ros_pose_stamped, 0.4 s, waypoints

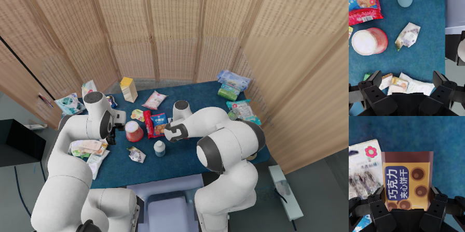R 423 -89 80, -2 0 -100, -99 13 2, 65. L 324 256 298, -2 1 -100, -100 -1 2, 85. Camera -97 -30 1200, 50 -2 -86, -4 -100 0
right_pose: {position: {x: 0.4232, y: -0.0891, z: 0.0802}, orientation: {x: 0.661, y: -0.750, z: -0.007, w: 0.007}}
right_gripper: {position: 0.0646}
left_pose: {position: {x: 0.3243, y: 0.2558, z: 0.2977}, orientation: {x: 0.709, y: -0.705, z: -0.011, w: 0.006}}
left_gripper: {position: 0.0849}

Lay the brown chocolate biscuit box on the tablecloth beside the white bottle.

right_pose: {position: {x: 0.3329, y: -0.0956, z: 0.0452}, orientation: {x: 0.669, y: -0.743, z: -0.001, w: 0.001}}
right_gripper: {position: 0.0244}
